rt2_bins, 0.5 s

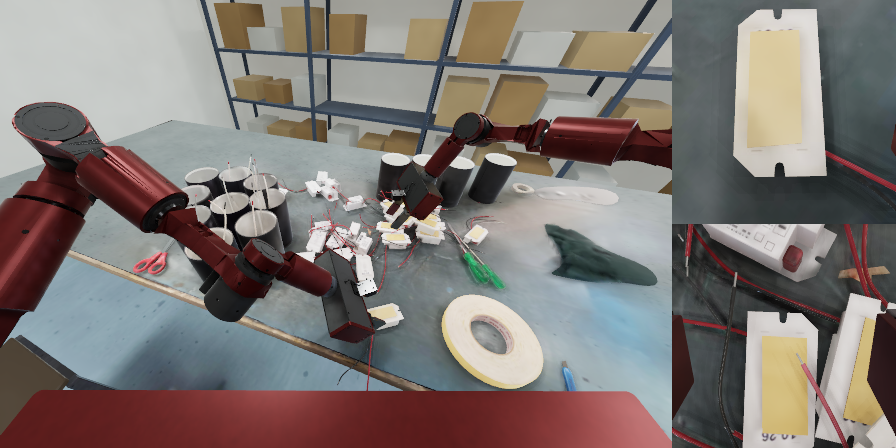R 607 -172 112, -1 42 -91, 100 2 0, 56. L 342 -79 82, 15 -62 -77, -97 -23 0, 69. Base. Head 0 42. Camera 92 1 548, 74 0 -67, 0 -100 1

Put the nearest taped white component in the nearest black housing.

0 127 139 94 127 128 121 101 129 126 104 128 130 132 69 128 128 128 128 128
